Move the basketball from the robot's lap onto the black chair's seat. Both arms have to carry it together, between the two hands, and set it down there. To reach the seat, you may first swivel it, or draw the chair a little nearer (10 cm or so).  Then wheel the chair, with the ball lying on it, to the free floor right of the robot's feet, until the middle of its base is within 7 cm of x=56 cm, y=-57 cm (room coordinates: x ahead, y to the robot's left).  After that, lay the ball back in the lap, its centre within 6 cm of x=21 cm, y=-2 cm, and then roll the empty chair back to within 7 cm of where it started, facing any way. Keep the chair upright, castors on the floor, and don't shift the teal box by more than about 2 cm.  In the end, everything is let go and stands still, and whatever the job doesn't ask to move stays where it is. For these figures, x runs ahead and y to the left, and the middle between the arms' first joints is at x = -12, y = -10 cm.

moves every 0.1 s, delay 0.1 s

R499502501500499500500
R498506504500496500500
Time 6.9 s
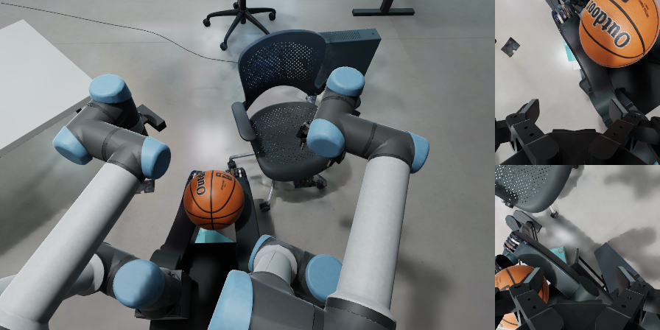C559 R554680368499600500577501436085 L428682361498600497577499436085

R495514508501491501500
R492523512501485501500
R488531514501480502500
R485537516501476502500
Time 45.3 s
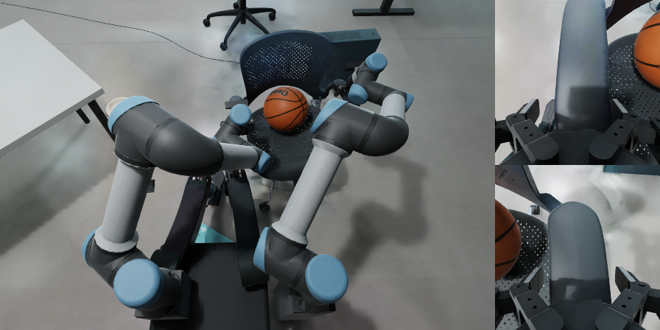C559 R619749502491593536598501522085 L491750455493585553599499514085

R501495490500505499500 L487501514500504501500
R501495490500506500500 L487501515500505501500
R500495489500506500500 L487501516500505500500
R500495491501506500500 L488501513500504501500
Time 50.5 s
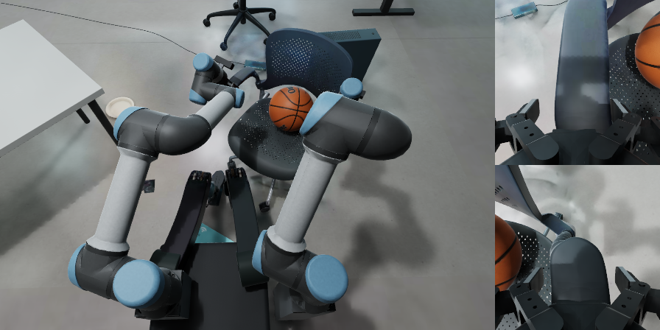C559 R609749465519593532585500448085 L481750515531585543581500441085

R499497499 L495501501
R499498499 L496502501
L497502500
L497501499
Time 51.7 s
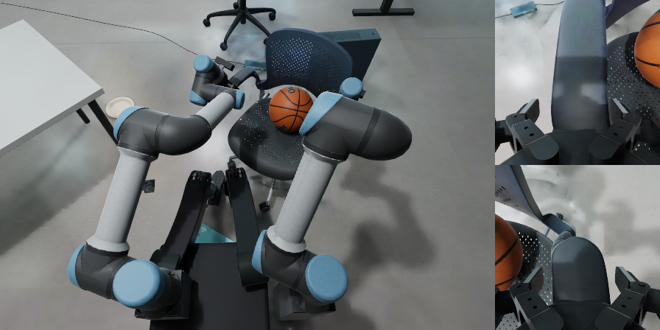C559 R609748464519593532585500448085 L482751514531585543581500441085

L503498498
L502498499
L502498499
L501497500
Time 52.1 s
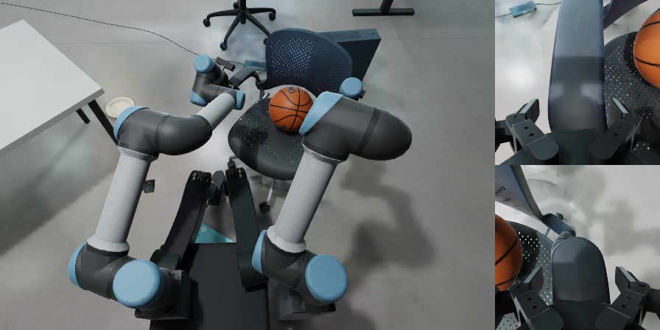C559 R609748464519593532585500448085 L483751513531585543581500441085

L501497500
L500498500
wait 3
R502501496500502499500 L503500496
R504501491 L507501493500501500500
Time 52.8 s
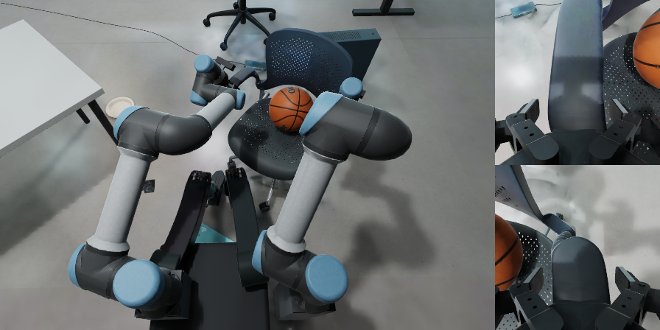C559 R609748464520593532585500447085 L483750513531585543581500441085

R506501489 L510501492
R508500491500501500500 L511501494
R508500495 L510502496500501499500
R507500496499501500500 L511502497
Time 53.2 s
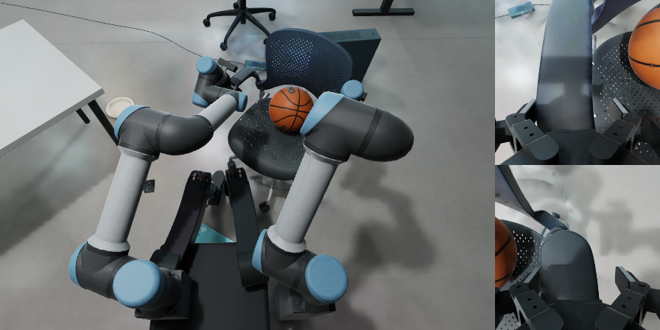C559 R611748461521593531584500446085 L485750511531585543581500441085

R509500494 L515502495
R511501491 L517502492
R514500488 L521502489
R516500486 L523502487
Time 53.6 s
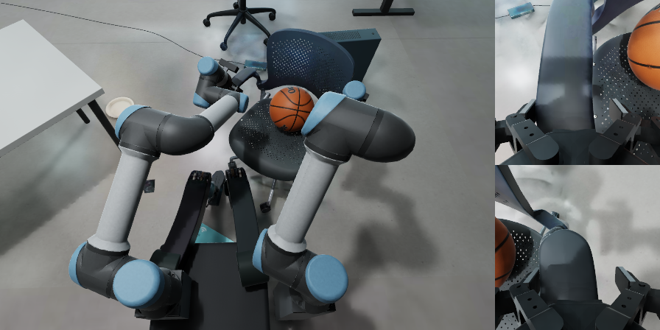C559 R613748459520593531584500446085 L487751510531585543581500441085

R516500486 L523501487
R516501486 L523500487
R515501485 L523500488
R515500485 L523500489500503499500
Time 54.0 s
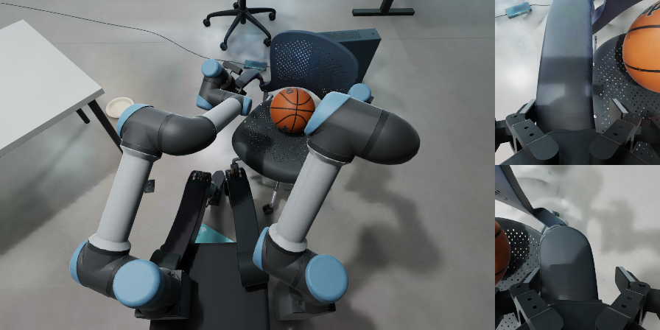C559 R617748455520593531584499446085 L492751507531585543581500441085

R514500484499502500500 L523500489500503499500
R514500485 L523499489500503499500
R514500484 L524499489
R514500484500502499500 L524500489
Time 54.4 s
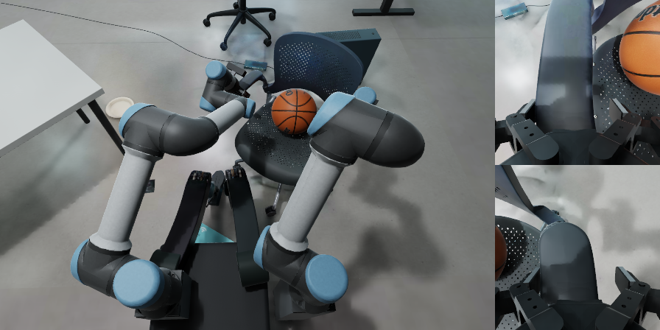C559 R620748451521593530584499445085 L496751504532585543580500440085

R514500484 L525500490499503499500
R514500484 L524500490499503499500
R514499484 L524500490499503499500
R513499483499502500500 L524500489
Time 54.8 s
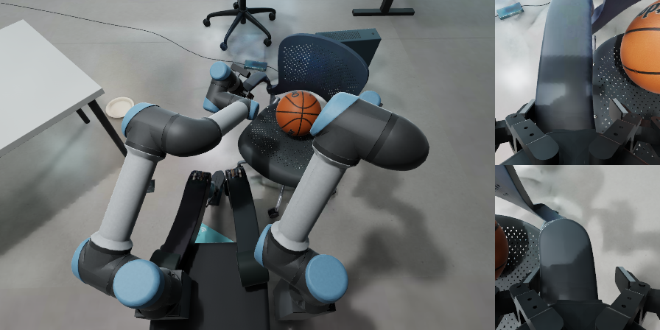C559 R623748446521593531583499444085 L501751502532585542579500439085

R513500484 L524500489
R513500484 L524499489500503499500
R513500484500502500500 L524499489500503499500
R513500483 L524498489500503499500
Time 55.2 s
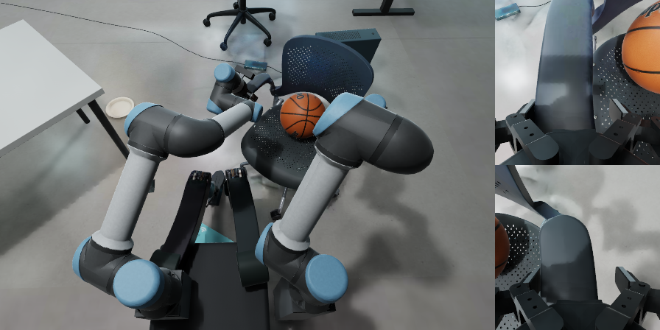C559 R626747441521593530582499443085 L505751500533585541579500438085

R513501483 L524498489500503499500
R513501483500502499500 L524498489500503499500
R513501484 L524499489500503499500
R513500484 L524499489
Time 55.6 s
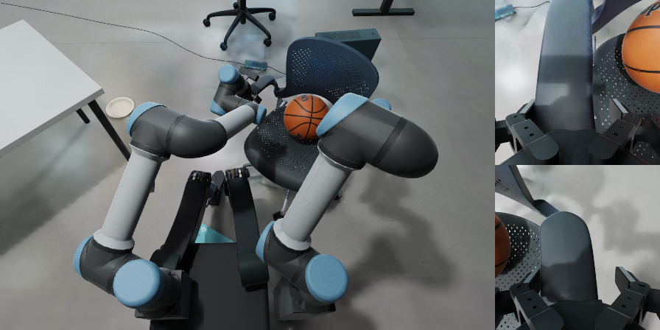C559 R630747436522593530581499442085 L510751498533585541578500437085

R512499483 L524498488500503499500
R512499483499502500500 L524498488500503499500
R512499483 L523498487
R513500484 L524498488
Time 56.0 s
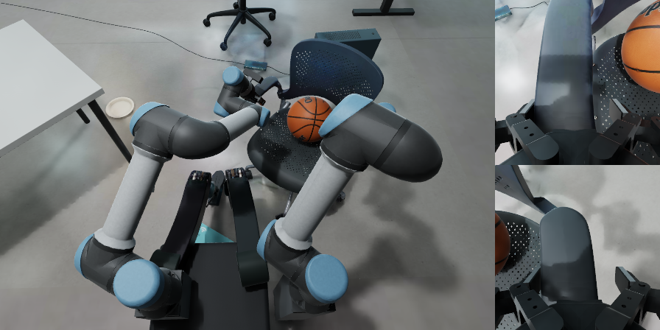C559 R633747432522593530581499441085 L514751495534585541577500436085

R513500484 L523498487
R513500484 L523498487
R513499484 L523497486
R515500484 L533498481500503498500
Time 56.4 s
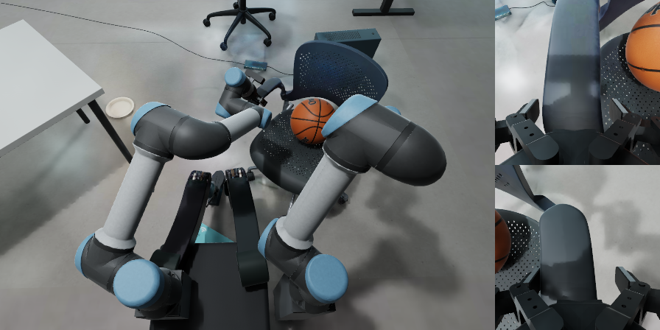C559 R636746427522593530581499441085 L518751492533585541577500436085

R500500500500500500500 L500500500500500500500
R500500500 L500500500
R504501497 L488501507
R503501499 L495502504
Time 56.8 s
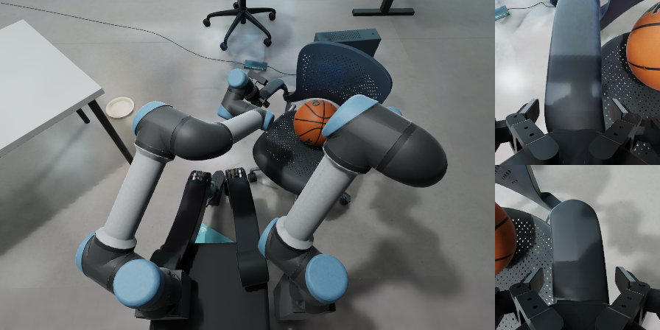C559 R636746426522593530581499441085 L516751493533585541578501437085

R500501502 L502504499
R502502500 L501504499
R502502500 L501504499
R502502500 L501504499
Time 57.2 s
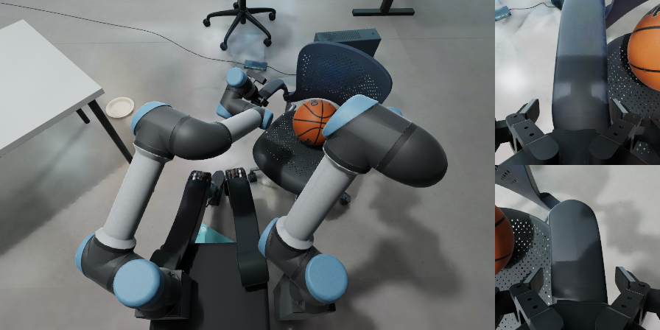C559 R635746427522593530581499441085 L517751493533585541577500437085

L500503499
L500502500
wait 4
R504500504 L501500498
R508501509 L502500497
